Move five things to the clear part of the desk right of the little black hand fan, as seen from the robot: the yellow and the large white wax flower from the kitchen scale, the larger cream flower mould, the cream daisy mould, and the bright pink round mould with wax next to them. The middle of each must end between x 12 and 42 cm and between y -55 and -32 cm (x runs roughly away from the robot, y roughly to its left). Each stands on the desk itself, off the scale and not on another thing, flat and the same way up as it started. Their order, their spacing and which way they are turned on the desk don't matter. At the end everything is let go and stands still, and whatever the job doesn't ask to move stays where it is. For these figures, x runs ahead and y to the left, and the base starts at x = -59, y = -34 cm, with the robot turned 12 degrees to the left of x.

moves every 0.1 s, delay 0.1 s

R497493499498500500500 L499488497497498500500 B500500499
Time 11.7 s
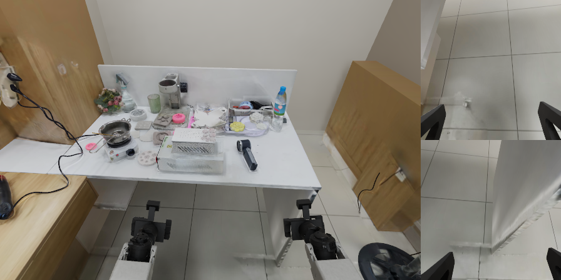C538 R591683362507561579599487501089e584653211 L453685361494561579599514497089e458653209 E500538

R494483499497499501500 L499473497494497499500
R491475499497499501500 L498459497493496498500
R490470500497498501500 L499454497492495497500
R489469500496498501500 L501455500499496497500
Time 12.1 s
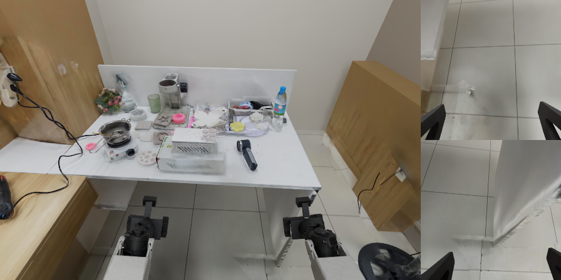C538 R589679361506566575599488503089e584652211 L450677358490569572599513501089e458652210 E500538

R493477501 L501469497493496497500
R498483503 L503482498493498497500e381465519
R496480501499500501500e500498505 L500473496490498498500e356462533
R492477498496499502500 L491459493486496499500e351448542
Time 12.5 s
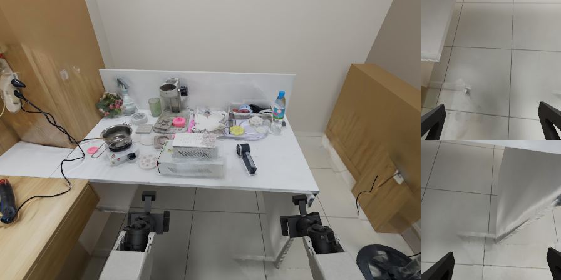C538 R580683357505569572599489504089e577657210 L446678356491570571600508504089e446656211 E500538

R490470500497499502500 L489443489483494498500e359432548
R490466500496499502500 L490431483480493497500e379425547
R494464498495499500500e599446521 L490431475481494495500e396425535
R503473499495499499500e589445519 L490450474481495497500e420433527
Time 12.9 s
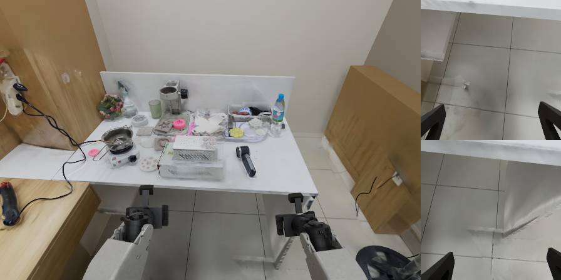C538 R575677358501572569600494505089e586652213 L448667358491573568600504508089e428649218 E500538

R507483499496500498500e574446516 L491467476481495499500e443441520
R503485497494499499500e554450515 L495467474486498497500e459448508
R503492496495499499500e538454511 L497475482490499499500e480458503
R507490501 L499481495494499501500
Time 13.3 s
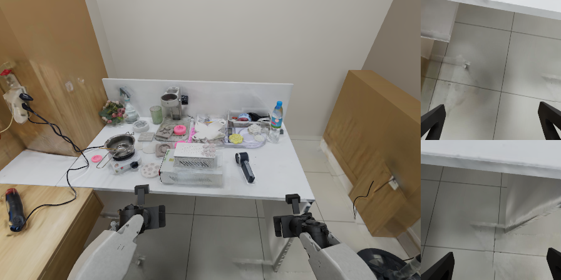C538 R574683356499576565599494508089e605650218 L446667350491583555599502514089e414644221 E500538

R505479503499501499500 L503477494498500498500
R497480502 L509479493498500497500
R494485502e512462507 L506483497495498500500
R493481501498499501500e515460510 L508480491497500497500
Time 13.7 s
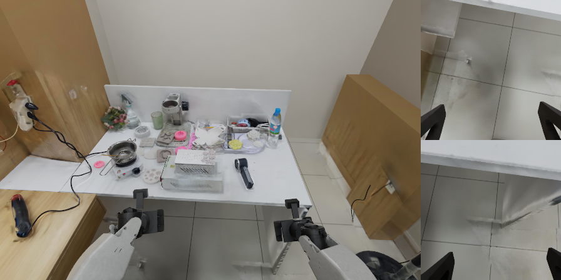C539 R575692356500578563599494508089e611650219 L446673347490585552599502515089e415646218 E500538

R500482500 L509480491497500498500
R509480507 L507484495496499500500
R498478504500500501500 L508481490497500498500
R494483499e508462508 L510480491497500497500
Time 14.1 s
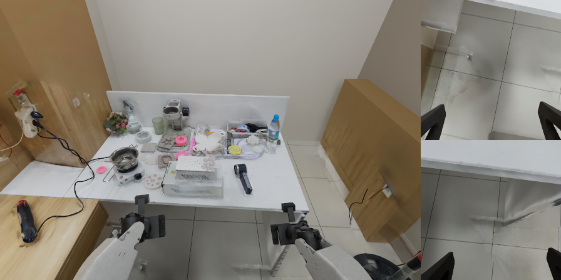C538 R575695357500580561599494508089e612645223 L447676347491587549599501515089e416644219 E500538

R496487501e511461509 L508485495495499500500
R495481502498498500500 L511482489497500499500
R503479504 L512482490496500499500
R493473504498499501500 L516475483498502497500
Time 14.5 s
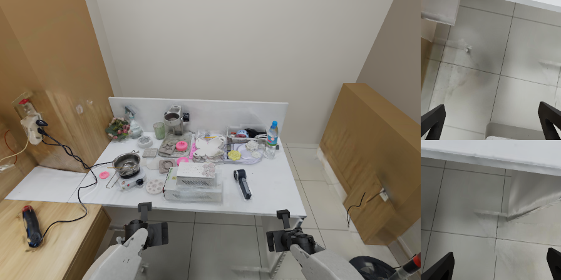C539 R569706352498582557599495510089e611647222 L447684341493589545599501515089e415648215 E500538

R493480502e504464511 L510483488497500499500
R495488501e505463510 L507488493496499500500
R494483502498498500500 L513486489495500500500
R495474503496498500500 L520478480496502499500
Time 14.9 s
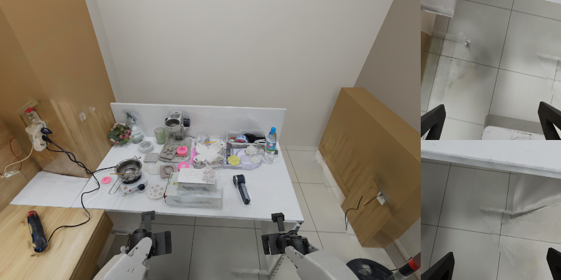C539 R566713351495584554599498513089e613646226 L450691335492591541599501517089e420650209 E500538

R492474503497498500500 L518477482497502499500
R486476502497497501500e502463515 L519482478495502499500
R482479498495495501500e503462517 L521480475495502500500
R487479501497496501500 L518480480496502500500
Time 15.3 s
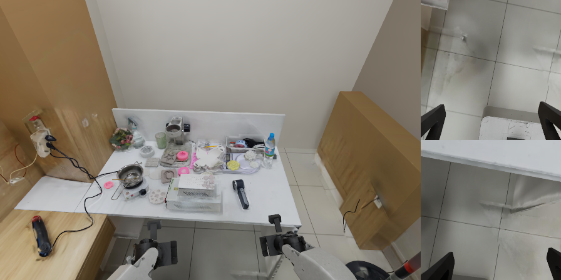C538 R567715355493588548599499517089e618643235 L461692333494592539599500513089e426648211 E500538

R491476506497497500500 L520480479495505499500
R486478502496495499500 L521478476495508499500
R486483500497496500500e502472516 L512481484497506500500
R483484501497496500500e505480517 L502486495498508501500
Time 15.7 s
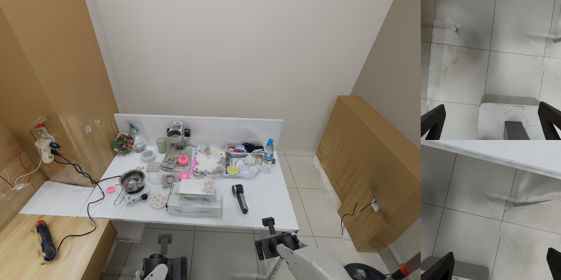C538 R559720350491591541597499523089e613642236 L465697318499594535600499507089e421647201 E500538

R485484502496494499500 L501494498497512501500
R486484504496494498500 L499497499497516501500
R482486503496493499500 L492493507500515502500e446467535
R477490500496493499500e503487524 L492492507500515502500e450465536
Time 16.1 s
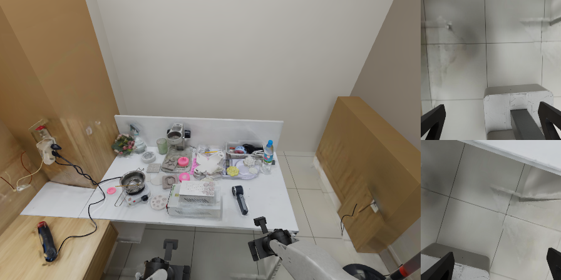C538 R553718352490594534595499531089e614639245 L468697317503595530600499491089e409639209 E500538

R475491499496492499500e504485527 L495494505499516501500e455464536
R481488504497492498500 L494494505499516501500e461464535
R485485509497494498500 L492492508500515502500
R482488504496494498500e505478535 L492492509500515502500
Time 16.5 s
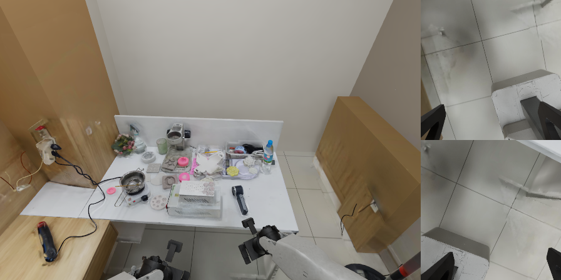C538 R543716349488596525591501542089e615635253 L468698316510596526595499469089e392628222 E500538

R480489502496492498500e506473540 L496493506499515502500e475466534
R484487507498493497500 L498494504499514502500e478467533
R489485511499495497500 L495492508500512502500e482470529
R490486511499496498500e500478529 L494491510501511501500e486473525
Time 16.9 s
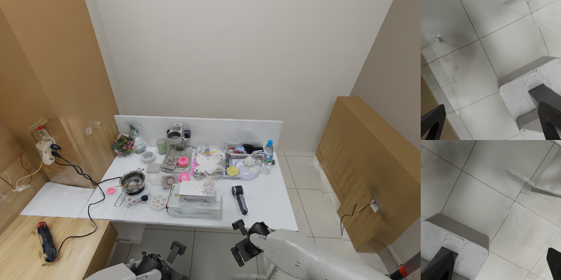C538 R536716346489598516586501550089e616628265 L468698314513597521587499452089e384618231 E500538

R493490508e502481522 L495491511502506501500
R495492508501498499500 L496492510501504501500
R494491507501498500500 L500495505500504500500e494483517
R492494503499498499500e498485517 L502498499499506500500e493480519
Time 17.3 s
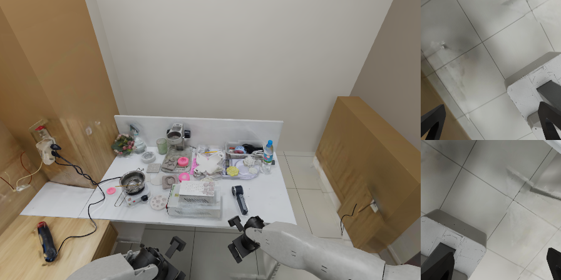C538 R534713347491599514584500554089e616623273 L467696317513597521583501444089e381612238 E500538

R491496500499497499500e498482520 L500495504500506500500
R490491506500497499500 L496489515502505501500
R491488512 L498492510501503500500e496483516
R494492507e498488512 L500497501e497486512
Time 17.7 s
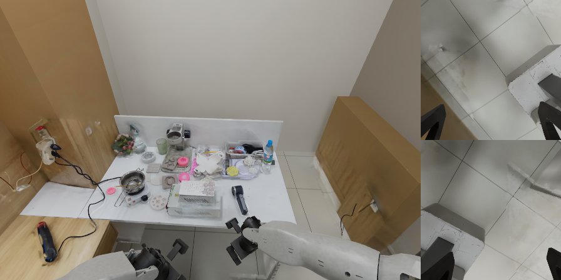C538 R532713346493599512582500557089e615619278 L467696316514597519578501437089e379607243 E500538

R497497501e500489509 L499496503
R499497503 L499492511
R498493508 L500495506
R498495505
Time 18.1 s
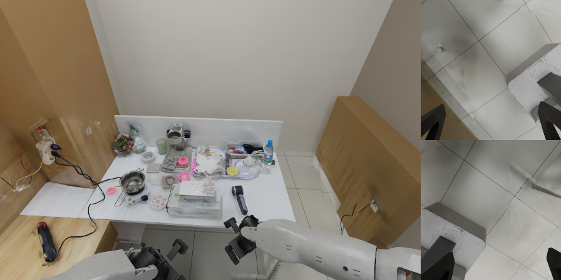C538 R531713346492599510582500557089e615617280 L467696317515597519578500437089e378605245 E500538

R499498501 L501500498
hold
L501497501
R499498500 L500498501
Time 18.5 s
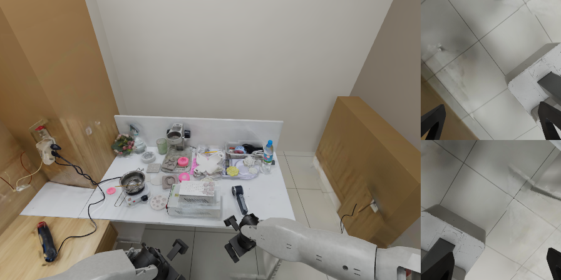C538 R531713347492599511582500557089e615617280 L467696316515597518577500437089e378605245 E500538

R499498501
hold
E500641
E500641
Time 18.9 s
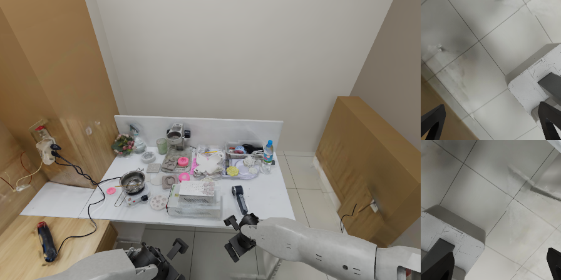C538 R531712347492599512582500557089e615617280 L467696317515597519577500437089e378605245 E500541

E500597
E500525
hold
hold
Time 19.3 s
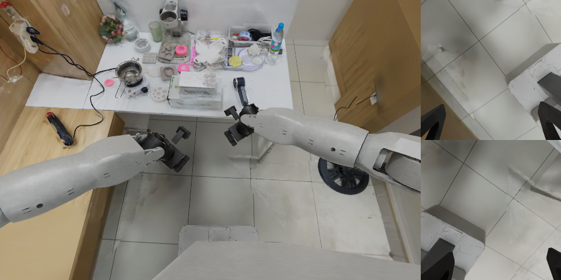C566 R532708347492599512583500556089e616612280 L469691317515597518577500436089e379600247 E500566

B505500500
B510499500
B515498499
B518497500
B519497500
B520497500
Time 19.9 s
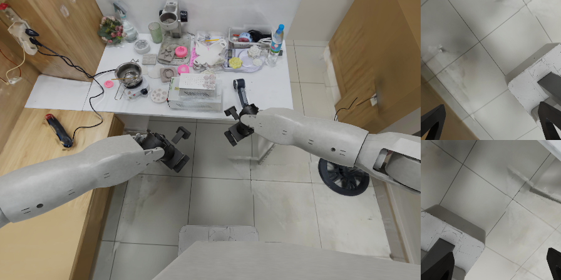C566 R526707350492599512583500556089e610611283 L463690320515597518577500436089e373599249 E500566

B520497500
B520496500
B520496500
B519496500
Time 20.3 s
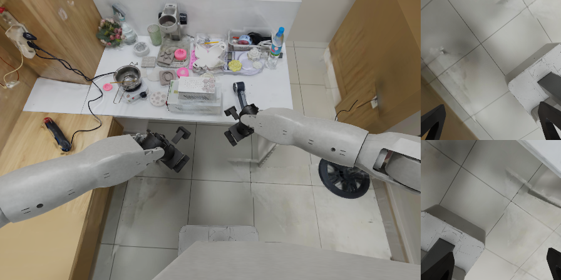C567 R534706343492599512583500556089e617610276 L470690314515597518577500436089e380599244 E500566

B519496500
B519496500
B520496500
B520496500
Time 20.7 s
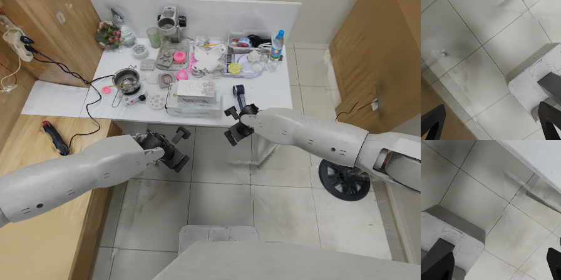C566 R531707346492599512582500557089e616611279 L468690315515597518577500437089e379599244 E500566

B520496500
B520497500
B520497500
B520497500
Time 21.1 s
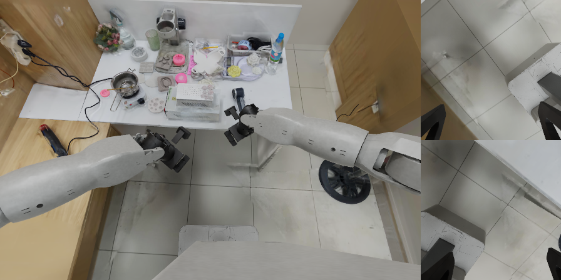C567 R537708344492599512583500556089e620612277 L473691314515597518577500436089e384600243 E500566

B520496500
B519496500
B519496500
B519496500
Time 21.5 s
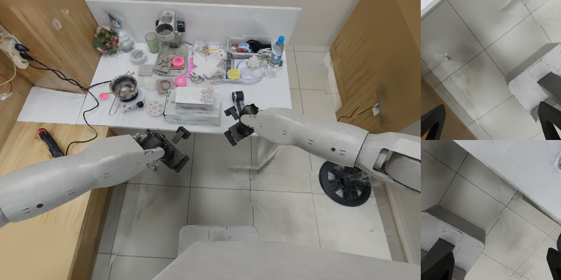C567 R532707341492599512583500556089e615611273 L468690311515597518577500436089e378599240 E500566

B520496500
B520496500
B520496500
B520496500
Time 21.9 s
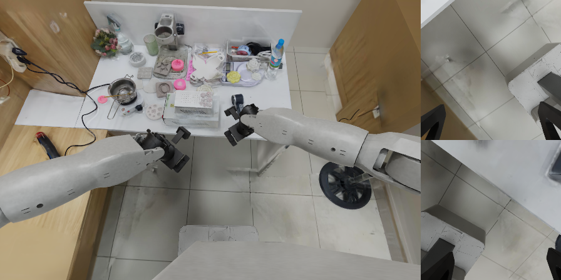C567 R531708346492599512583500555089e614612278 L467691316515597518576500435089e377600247 E500566

B520496500
B520497500
B520497500
B519497500
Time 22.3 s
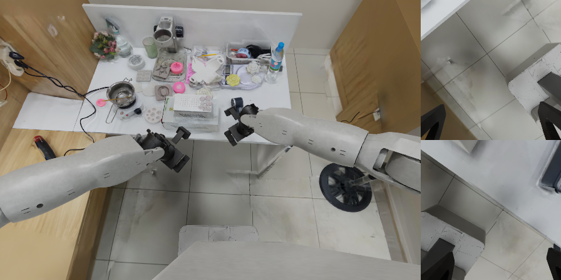C566 R533708346492599512584500555089e616612277 L469691317515597518576500435089e379600247 E500566

B519496500
B519496500
B520496500
B520496500
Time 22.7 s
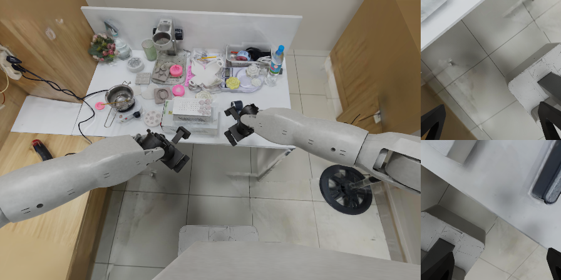C567 R536705348492599512583500556089e619609281 L472688318515597518577500436089e382597247 E500566

B520496500
B520496500
B520496500
B520496500
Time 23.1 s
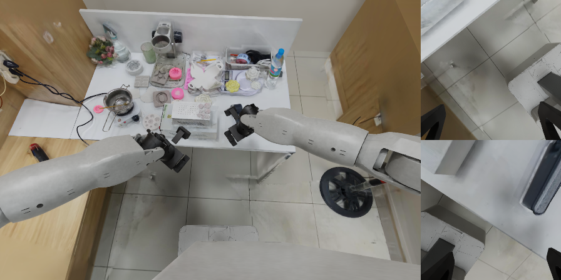C567 R532707345492599512583500556089e615611277 L469691316515597518576500435089e378599246 E500566

B519496500
B519496500
B519497500
B520497500
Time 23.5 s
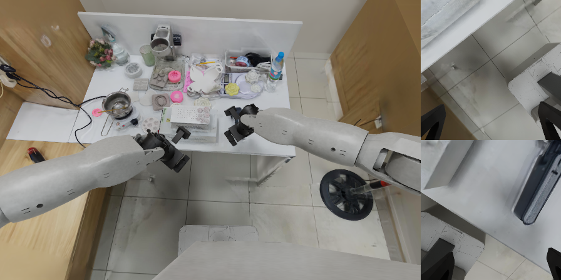C567 R534704347492599512582500557089e618608280 L471687316515597518577500437089e382596245 E500566

B520497500
B520496500
B520496500
B520496500
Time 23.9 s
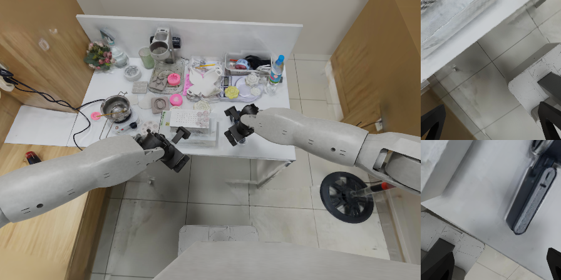C566 R532707346492599512584500555089e614611278 L468690317515597518576500435089e377599248 E500566

B520496500
B520496500
B519496500
B519496500
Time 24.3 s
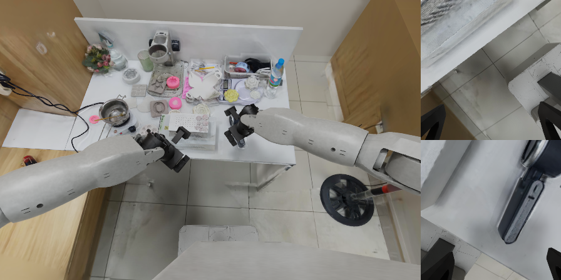C567 R531706345492599512584500555089e614610276 L467690316516597518576500435089e376598247 E500566

B519496500
B520497500
B520497500
B520497500
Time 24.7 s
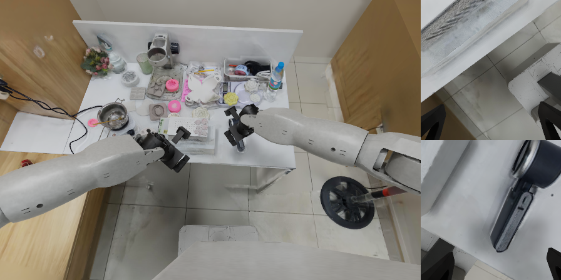C567 R526706343492599512583500556089e609610276 L462690313515597518577500436089e372599243 E500566

B520496500
B520496500
B520496500
B520496500
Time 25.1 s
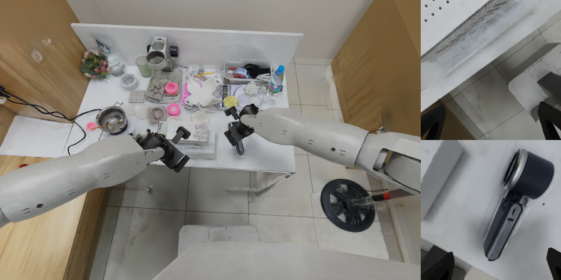C567 R531705347492599512583500555089e614609279 L467688317515597518576500435089e377597248 E500566

B519496500
B519496500
B519496500
B519496500
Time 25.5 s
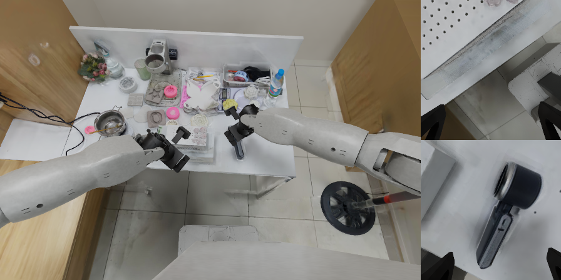C567 R529707349492599512583500555089e612611281 L465690320515597518576500435089e375599250 E500566

B520496500
B520497500
B520497500
B520497500
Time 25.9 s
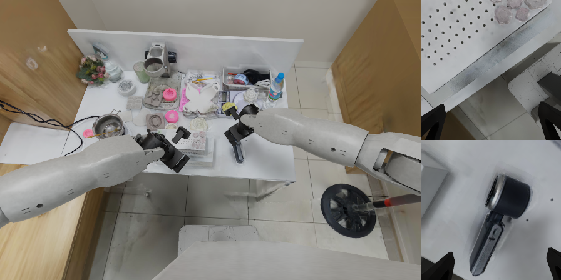C567 R527712341492599512583500555089e610616273 L463695311515597518576500435089e372604242 E500566

B520496500
B520496500
B520496500
B520496500
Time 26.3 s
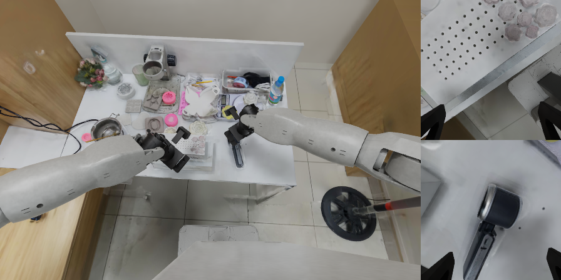C567 R531705345492599512583500556089e614610277 L467689315515597518577500436089e377598245 E500566

B519496500
B519496500
B519496500
B520496500
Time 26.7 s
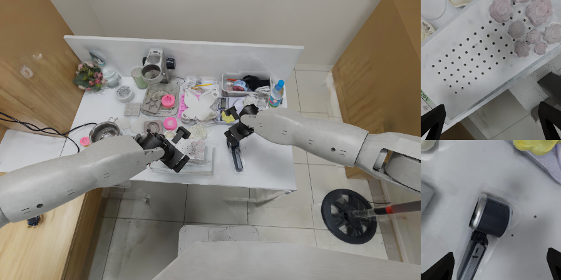C567 R530707345492599512583500556089e614611277 L466690315515597518577500436089e376599245 E500566

B520496500
B520497500
B520497500
B520497500
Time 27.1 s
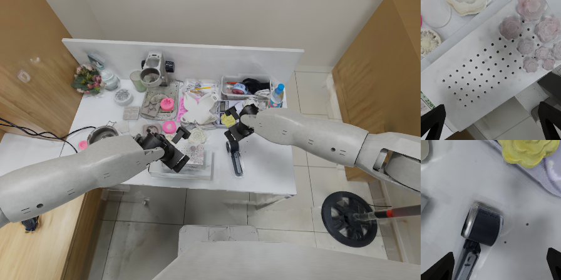C566 R533705347492599512583500555089e616609279 L469689318515597518576500435089e379597248 E500566

B520496500
B520496500
B519496500
B519496500
